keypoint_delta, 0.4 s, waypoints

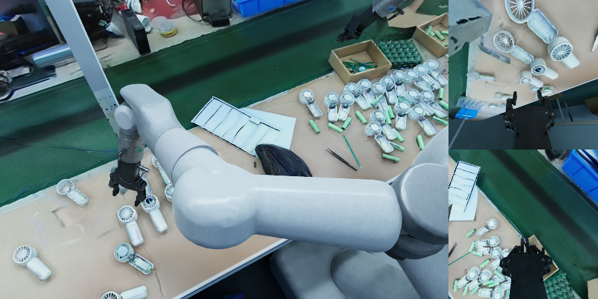R 381 748 866, -50 86 12, 23 0 97, 5. L -253 794 335, -25 90 -36, 91 8 -41, 57. Camera 903, 0 86 51, 100 0 0

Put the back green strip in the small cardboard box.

R562550502501500501497500492 L500500500504500498496500502
